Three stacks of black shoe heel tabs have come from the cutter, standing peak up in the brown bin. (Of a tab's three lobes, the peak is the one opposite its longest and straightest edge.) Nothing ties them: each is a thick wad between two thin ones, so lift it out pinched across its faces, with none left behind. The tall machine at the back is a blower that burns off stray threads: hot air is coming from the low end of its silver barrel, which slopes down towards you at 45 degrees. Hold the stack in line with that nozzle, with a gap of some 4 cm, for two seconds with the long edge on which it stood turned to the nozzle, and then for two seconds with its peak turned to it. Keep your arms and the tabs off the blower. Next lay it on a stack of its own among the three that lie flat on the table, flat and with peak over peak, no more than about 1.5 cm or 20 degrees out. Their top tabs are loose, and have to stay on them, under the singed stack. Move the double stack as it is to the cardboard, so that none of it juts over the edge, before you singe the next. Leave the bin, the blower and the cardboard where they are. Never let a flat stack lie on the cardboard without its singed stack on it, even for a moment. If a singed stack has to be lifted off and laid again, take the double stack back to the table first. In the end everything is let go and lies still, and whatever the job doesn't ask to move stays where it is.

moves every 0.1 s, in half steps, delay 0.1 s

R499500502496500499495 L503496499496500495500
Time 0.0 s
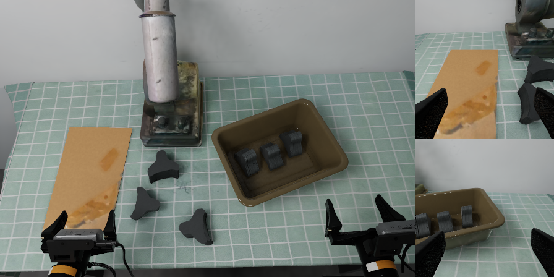C563 R575674299495524597600496506100 L431680292498537593600502502100

R498500503491498499495 L506492499493498493500
R497496512479498496486 L508484498483494482492
R494490520470496495488 L514472500477494473492
R489488531463494495482 L518462502474490466489
R485490538460492495488 L518460505472488462493
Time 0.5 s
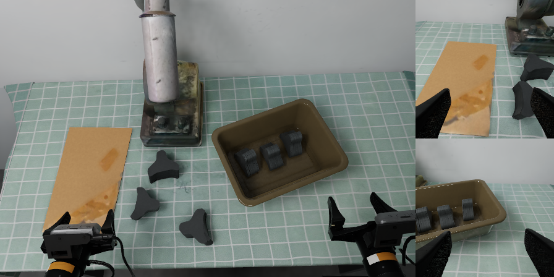C563 R574674301494540592600497508079 L433677291500547588599491505089

R476496544458488494485 L520462506471486460491
R467500547458484494490 L522462507471484460493
R453504550458480494491 L528460509471484460490
R444506552460478495495 L533458512470486459493
R437510549463480495500 L543458514470488461492
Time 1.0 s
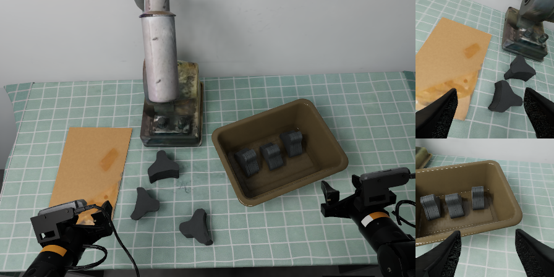C563 R567673310486565575598499520061 L438669292507564577592467519074

R432514549464478493500 L549460513471490464494
R448512535473486494500 L537470510479492474500
R446516531475486491500 L539470509479494477500
R439522532472486491500 L548468510478496476500
R441518531477486492500 L551466510478496476500
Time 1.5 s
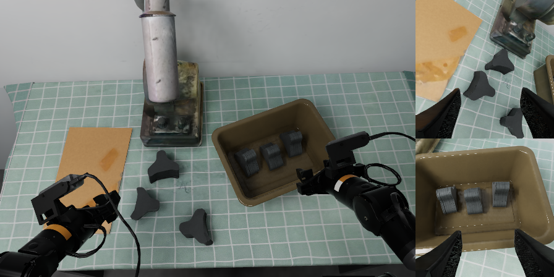C563 R554676318480580557595501532060 L447662294517573566583454530069

R437522530476486489500 L556466510478496476500
R431524529476486489500 L561466509477496477500
R431524529474488488500 L565464507477496477500
R432528527475490486500 L572462507476494475500
R431530524477490485500 L576460504475494476500
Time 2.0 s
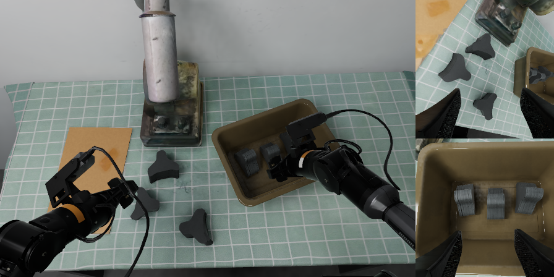C563 R541680323481589541592501540060 L457656295527579555575447539069

R438528522478492486500 L574464503477494477500
R454522515484496487500 L577464500477492477500
R469516511489498491500 L582464499475490476500
R478514507491498492500 L583462497474490478500
R488508504494498494500 L584462495474490478500
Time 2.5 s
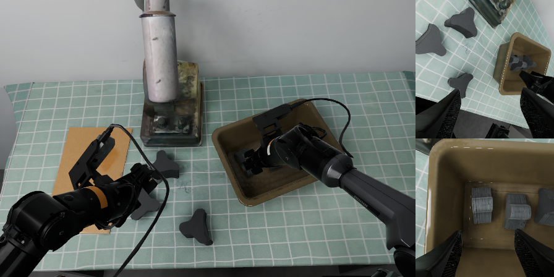C563 R530685327486595529590499544060 L474647296538582543563443553069

R494504501 L585462494474488478500
L584466493475488479500
L557478494481492485500
L549482494484492487500
L549480491486494488500
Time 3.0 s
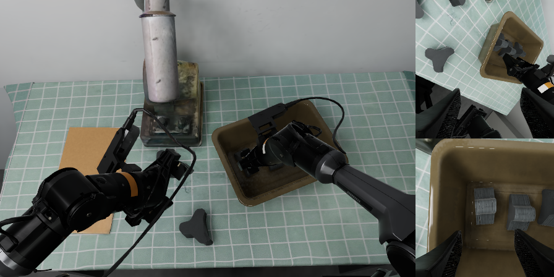C563 R529686327487595528590499544060 L487642296544583535552445565069

L550478492484494487500
L543482492486494488500
L538484494489496491500
L530488494490496493500
L527488496492496495500
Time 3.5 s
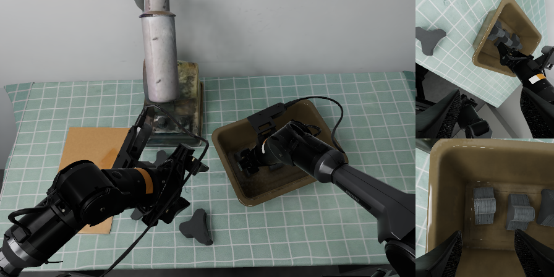C563 R529686327488595528590498544060 L495639295548582531545447571069

L525490495492498495500
L525490495493498496500
L525490495493498496500
L522492495493498496500
L517494497
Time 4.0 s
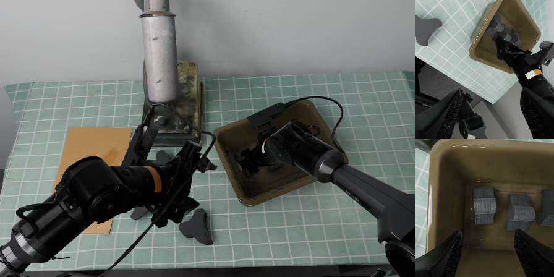C563 R529686327488595528590498544060 L498637295550582529542448575069

L511496498
L509496497
L509496497
L508498498
L507498497
L507498497
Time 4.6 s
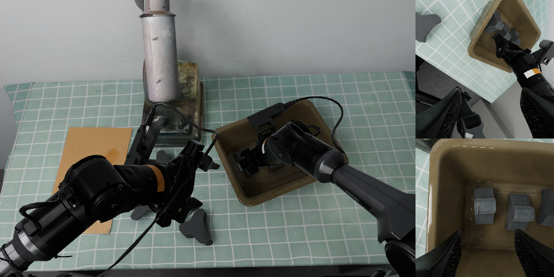C563 R529686327488595528590498544060 L499637295550582528541449575069

L504498498
hold
hold
hold
hold
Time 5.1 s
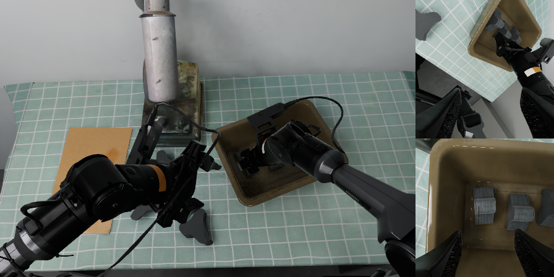C563 R529686327488595528590498544060 L500637295550582528541449575069

R496506507
R491512513
R486530522
R479544529
R479558532
R482566531
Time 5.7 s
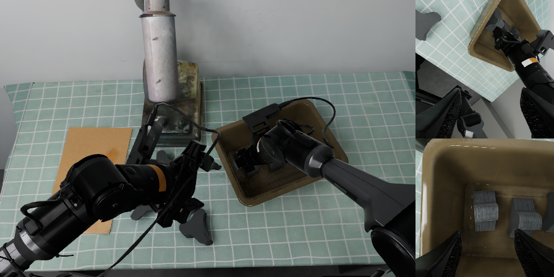C563 R527693330489596526590498544060 L500637295550582528541449575069

R485560526
R489554521
R494538513
R497526508
R502514504
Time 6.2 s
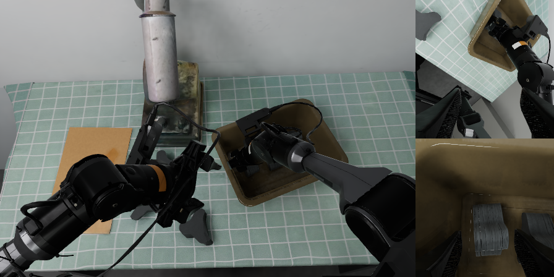C563 R524703334489596527589498545060 L500637295550582528541449575069

R503506502
R503504499500500500467
R504504498500500500467
R504504498500500500481
R503504499500500500495
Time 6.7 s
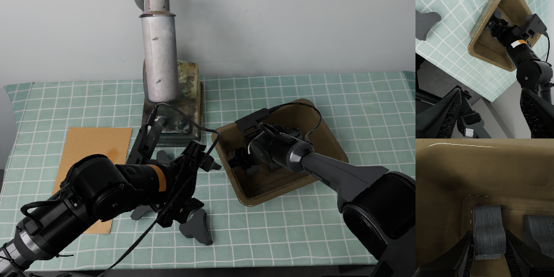C563 R524703335488595527589498545032 L500637295550582528541449575069

R503504499
R501504498
R501504498
R501494498499500502506
R501486498
R501456498
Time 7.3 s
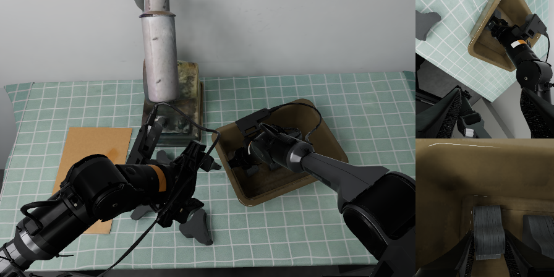C563 R524703335488595528589498545032 L500637295550582528542449575069

R503424499
R502394501
R498374506
R498392506
R501416503
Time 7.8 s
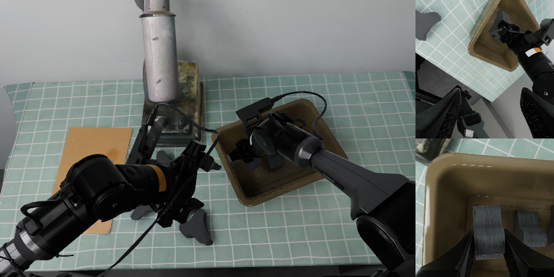C563 R524687334488596527589498545032 L500637295550582528542449575069

R502450501
R502468501
R501478503
R499478504
R498478503
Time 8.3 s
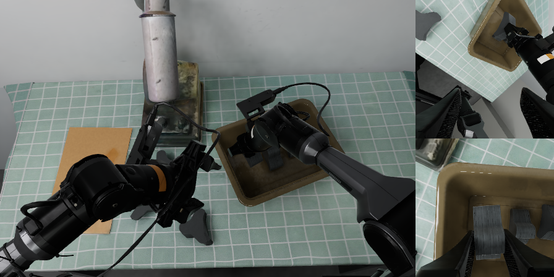C563 R525684334489596526589498545031 L500637295550582528542449575069

R499478504
R498482503
R499488502
R500494500
hold
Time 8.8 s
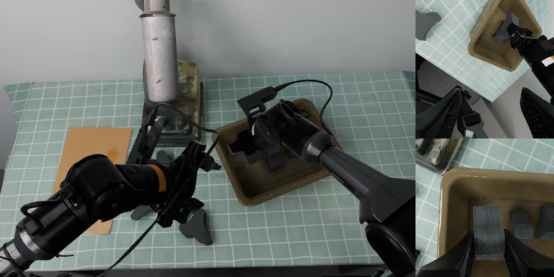C563 R524681335488596527589499545031 L500637295550582528542449575069

hold
hold
R500494493504496498500
R499486483507494497500
R502472461513484494500
R503464440520476492500
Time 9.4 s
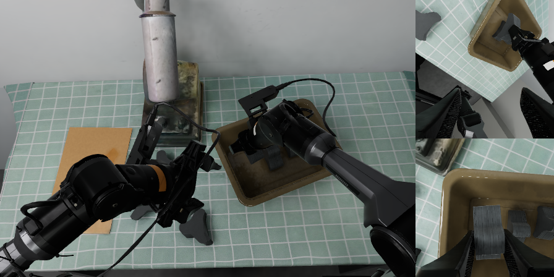C563 R525678333488595529588497547031 L500637295550582528542449575069

R502476453517482492500
R504476450520480494500
R507474442523478494500
R507480449520480494500
R506480444523478494500
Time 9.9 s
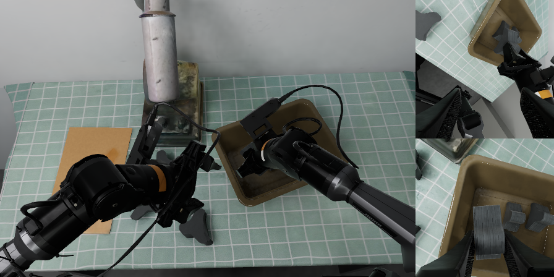C563 R527671321486590540579485559031 L500637295550582528542449575069

R507480435526474493500
R502486449522480495500
R495484449523478494500
R485482442526472493500
R472478434527466491500 L504506501
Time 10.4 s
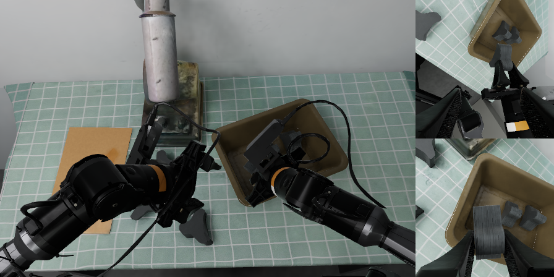C563 R528666309482583552568472568031 L500637295550582528542449575069

R468474436527466491500 L506512502499500502500
R477484459519478493500 L505510503
R478484469516482494500 L511520505498500503500
R476486470514482493500 L514526507497500505500
R475484469514482493500 L516528508
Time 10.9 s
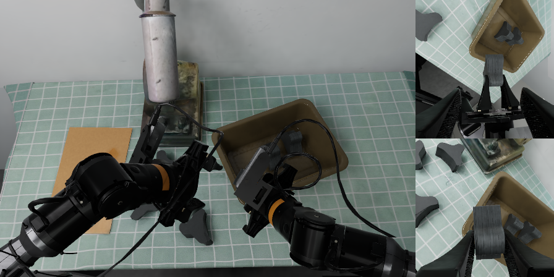C563 R522661300474577559553460575031 L501639295549584526543451576069

R479486477512486496500 L513522506498498503500
R484488485509490497500 L513520506498498503500
R487488491508494498500 L511524505
R488490492506494499500 L512522508498500503500
R490492493506496499500 L509520508498500503500
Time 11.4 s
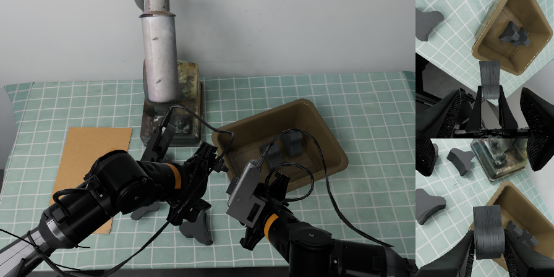C563 R519659296471574561546455576031 L504643296547585524544454577069

R490494493506496499500 L510520507
R492496495506496499500 L506512506
R494498498 L507512504501500503500
R496498499 L508514505
L507512504
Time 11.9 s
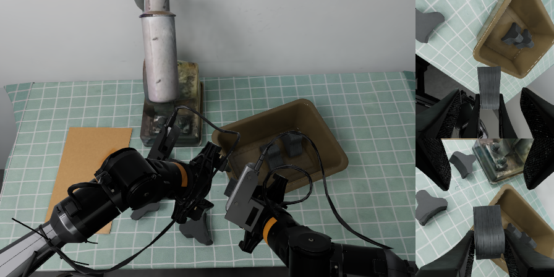C563 R518658296470573561545454577031 L505647297544587522545457578069

L505506503
L503502502
L503502502
L503502502
hold
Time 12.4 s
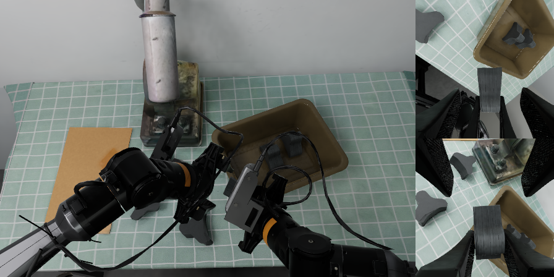C563 R518658296470572562545453576031 L505647297545587522546457578069

hold
hold
hold
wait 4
L503510502
L509518504499500502500
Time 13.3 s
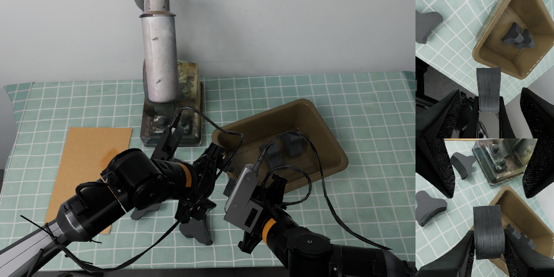C563 R518658296470572562545453576031 L506648297544587523545456578068

L520536506499498502495
L529550510499498502495
L531554511
L528550511
L521532509
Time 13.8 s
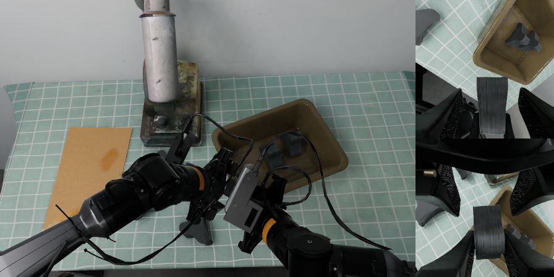C563 R518658296470572562545453576031 L511658299543588522545458579064

L514518507
L507506504
hold
L500500500500500500464
L500500500499500502464
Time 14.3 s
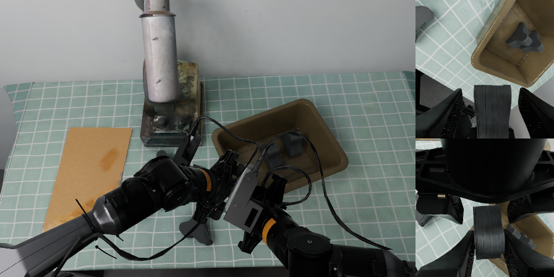C563 R518658296470572562545453576031 L512660300543587522545458579049

L500500500499500502479
L500500500499500502494
L500500500499500502495
L498498499500500500495
hold
R499500502500500500527 L500500500500500500506
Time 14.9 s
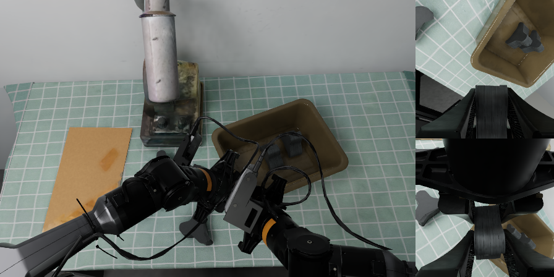C563 R518658295470573562544453576031 L512660300543587522545458578033

R499500502500500500527
R500500500500500500516
hold
hold
hold
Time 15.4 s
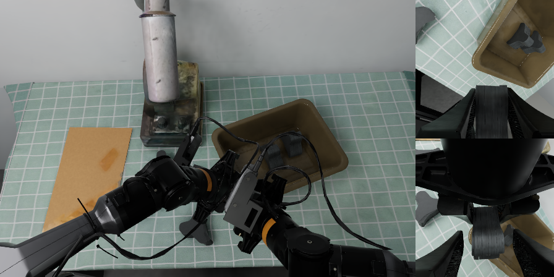C563 R518658295470572562545453576057 L512660300542588522546458579033

hold
R498498496505494503500 L501492496498504489500
R497494491512488508500 L502488489496506481500
R497490486517480514500 L503484485494508470500
R497484483518476519500 L504478483494508462500
R496480481521472523500 L504472483494510455500
R496478476521468523500 L505470482493510452500
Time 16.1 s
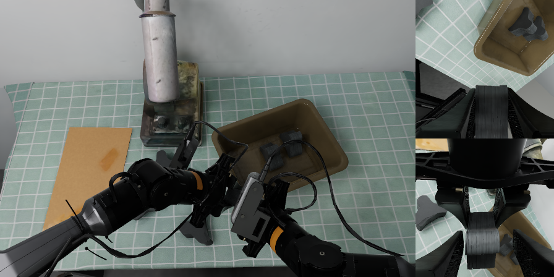C563 R517656294457562565539448576057 L512659296558580514543455579033

R496478473521466523500 L506466480494510451500
R497476472520464525500 L508464481494510448500
R499476473516466523500 L507464483494508451500
R499478473515466522500 L505466482495508453500
R501480477511470519500 L504468479493510460500
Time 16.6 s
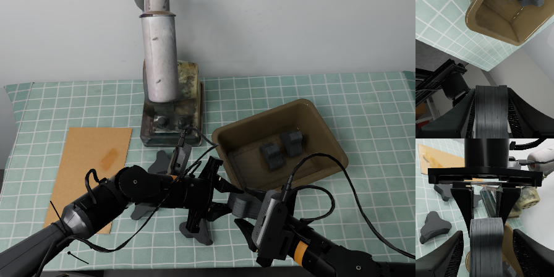C563 R516651290433545559530444577057 L513655293582558506531448579033

R503482478511472517500 L504470479494510462500
R503488485507480512500 L503474485498506475500
R502496489504490505500 L500482493498504484500
R502502494 L499488497500502493500
R504504498 L498492499
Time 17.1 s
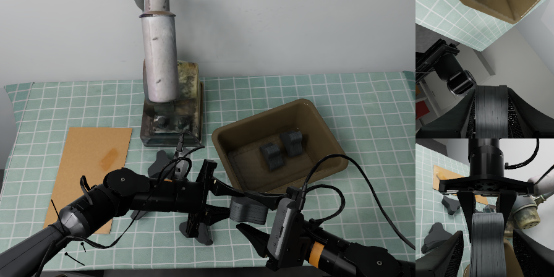C563 R516648288423537552524441577057 L514651290589545501527445579033

R506504499 L499494497
R506504499 L499494497
R504504498 L499494497
L498496499
hold
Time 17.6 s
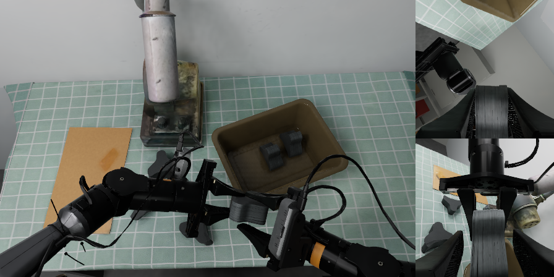C563 R516649287423537552524441577057 L514651290590544501526445579033

hold
hold
hold
R497498501497500501492
R494494501499500502492
R494494501500498500474
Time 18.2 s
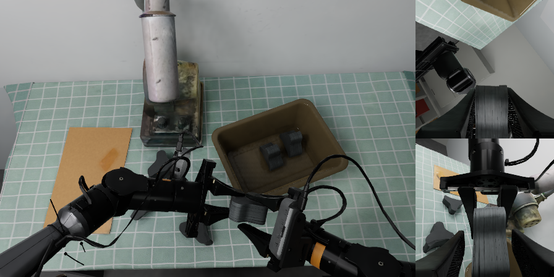C563 R516649287423538552525443578050 L513651290590544501526445579033

R494492501502498501477
R496490499502498501488
R496490499503498502495
R496490499
R496490499
R496490499502498501506 L502500501500498500524
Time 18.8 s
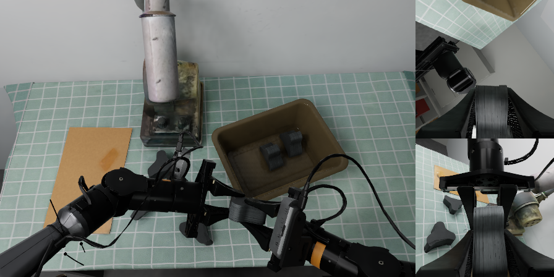C563 R517649287423538552525443578032 L513651290590544501526445579033

R496492499 L502500501498498499524
R496492499 L502500501500500500513
R498496499
hold
hold
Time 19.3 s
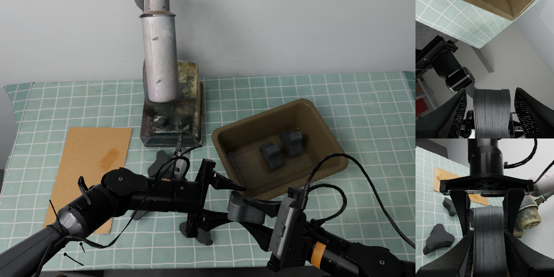C563 R516648287423537552525443578032 L513650290590543501525445580055

L488498500
L478492500
L452482497501498503500
L430478490501498506500
L441484488
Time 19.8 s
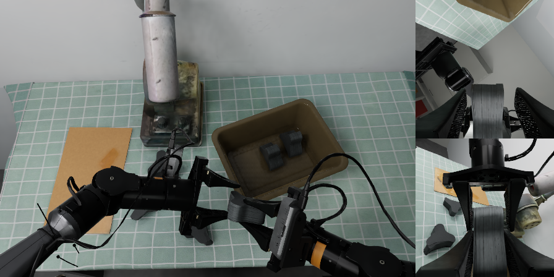C563 R516648287423537552525443578032 L507647291590543504524443579055

R491502511504498498500 L435494486501496513516
R482502520507496497500 L425502487504492519516
R481504518507494497500 L431504488502490518508
R465508532510490492500 L436514496503488521515
R450510546514486490500 L436520503502486525514
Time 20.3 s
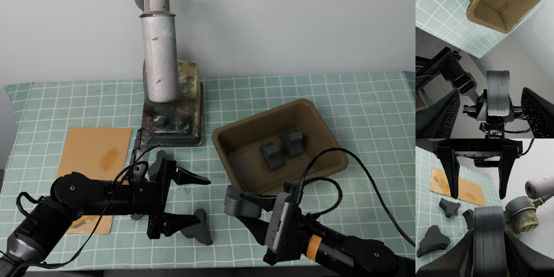C563 R513648291422536552523439576032 L494645290585552511524443578078

R447510551515484491500 L438522507502486525506
R444512552515480491500 L438524514500484526509
R442512555515478491500 L439522520501484524509
R440512559518476490500 L439520524502484525500
R458510539512482493500 L457512518502490518500
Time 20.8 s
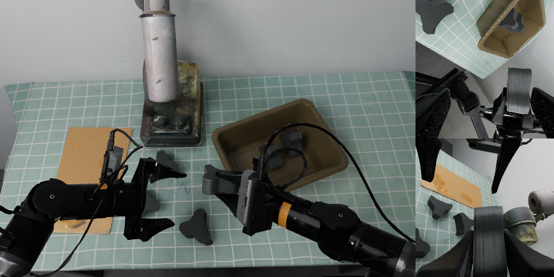C563 R503650303420536547511431572032 L483649292574564520525446580092

R458512539513482494500 L457510518500490519500
R454514549513482494500 L450512522500488522500
R446518560517480492500 L439514527501484524500
R461514541512486496500 L455512518500488519500
R462516540511484498500 L453510517500488519500
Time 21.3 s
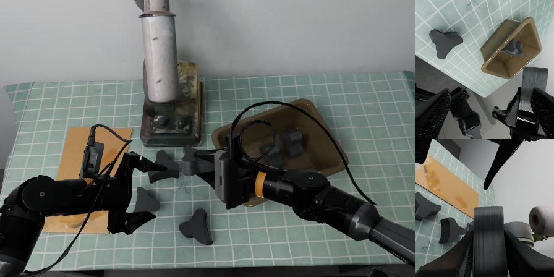C563 R492653315415535540498423564032 L473652297561575527526449582093

R457520548514482497500 L446510520500486522500
R450520558516480498500 L437512523501484524500
R464518541513484499500 L452508519500488519500
R468518534510486499500 L457506515501490517500
R469516532510486499500 L458506513499492516500
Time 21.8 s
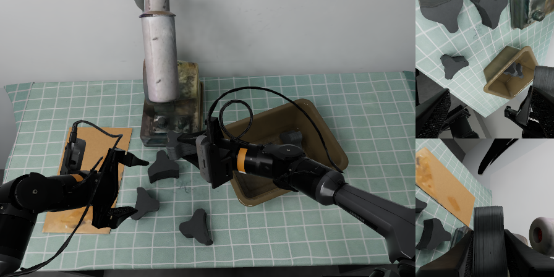C563 R484656325412533533491418556032 L464654300549581532525452584093

R469516532512486500500 L459506511499490516500
R474516528510488499500 L462506511498492513500
R479514522507490500500 L469506511500492512500
R483512518504492501500 L476504508499494509500
R487510513504494501500 L478504507499494509500
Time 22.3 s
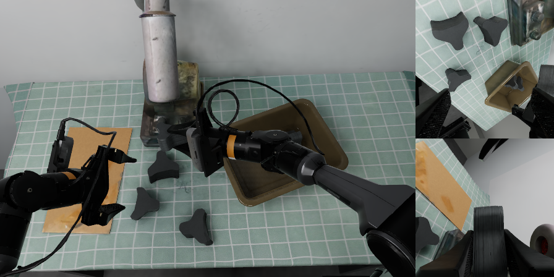C563 R479658332409530529487414550032 L457655302540585534525454585093

R488510511503494499500 L480502508500494507500
R488510511503494499500 L481502507500496507500
R488510511503494499500 L481502507500496507500
R489510510 L481502507500496507500
R492510504 L484500506499496504500
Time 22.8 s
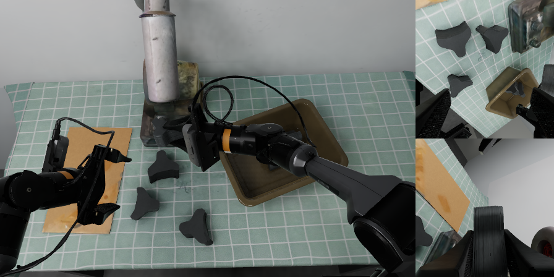C563 R477659334408529527486413547032 L455656303536586535525455585093

R496508502544484488500 L489500505
R498506499586472475500 L492500504
R498506499618462465500 L495500504
R499504497628458462500 L495500504
R499506497629458460500 L496502502
